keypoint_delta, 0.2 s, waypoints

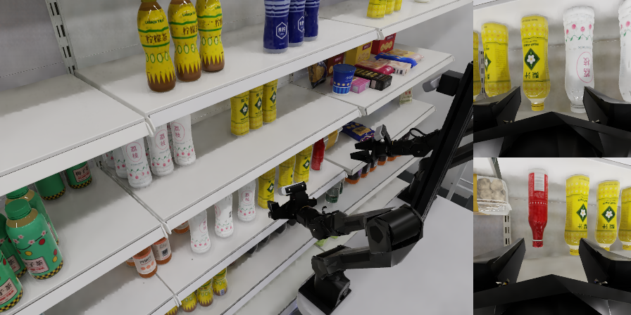R 466 764 1112, -82 38 43, -47 0 -88, 70. L 146 765 826, -40 37 84, -91 -2 -42, 78. Camera 928, 0 58 81, 100 0 0

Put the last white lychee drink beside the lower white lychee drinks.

R500500500503500504498500496 L506500497502507500513507498
